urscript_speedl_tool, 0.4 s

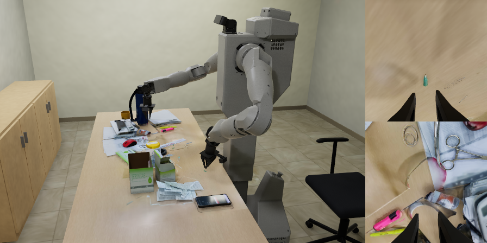R -241 745 2126, 0 100 0, -100 0 4, 22. L 135 861 1633, -16 98 12, -61 0 -79, 23. Camera 904, 0 34 94, 100 0 0

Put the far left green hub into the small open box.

speedl(in_tool([0.000, 0.000, 0.000, 0.00, 0.00, 0.00]), a=5) # right
rq_move(191) # right
speedl(in_tool([0.006, -0.007, 0.015, -0.01, -0.01, 0.01]), a=5) # left
rq_move(186) # left
